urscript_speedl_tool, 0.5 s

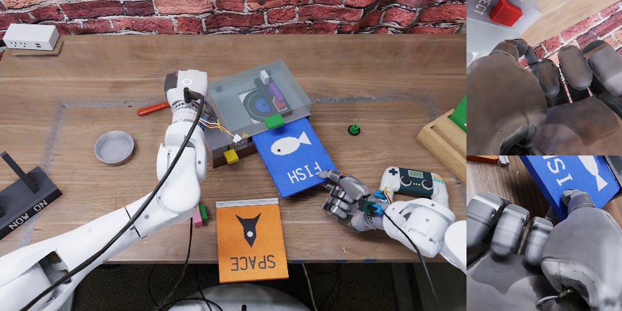R 203 818 455, -80 6 59, -2 -100 8, 9, tips -55 -155 230, -53 -170 230, -28 -144 134, -8 -148 132, 10 -153 129. L -72 738 624, -8 90 42, -36 -42 83, 0, tips -58 162 212, -60 168 213, -32 146 134, -10 144 129, 6 152 117. Camera 880, 0 85 53, 100 0 0

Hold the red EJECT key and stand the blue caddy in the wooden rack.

speedl(in_tool([-0.009, -0.006, 0.014, 0.02, 0.00, -0.01]), a=5) # right
rq_move(255) # right
set_thumb([0.001, -0.002, -0.001]) # right
set_index([0.000, 0.000, 0.000]) # right
set_middle([0.000, 0.000, 0.000]) # right
set_ring([0.000, 0.000, 0.000]) # right
set_little([0.000, 0.000, 0.000]) # right
speedl(in_tool([0.000, 0.000, 0.000, 0.00, 0.00, 0.00]), a=5) # left
rq_move(255) # left
set_thumb([0.000, 0.000, 0.000]) # left
set_index([0.000, 0.000, 0.000]) # left
set_middle([0.000, 0.000, 0.000]) # left
set_ring([0.000, 0.000, 0.000]) # left
set_little([0.000, 0.000, 0.000]) # left
